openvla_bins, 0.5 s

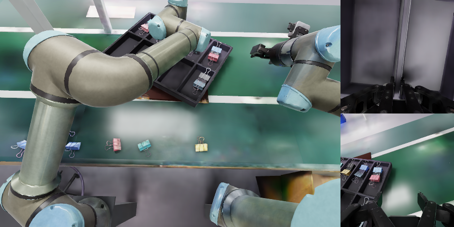R 358 -217 667, 0 -22 98, 94 33 7, 73. L 27 -292 916, -1 44 90, -88 -42 20, 13. Camera 748, 1 -44 -90

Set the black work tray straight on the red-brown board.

128 128 128 128 128 128 213 134 122 131 127 106 82 0
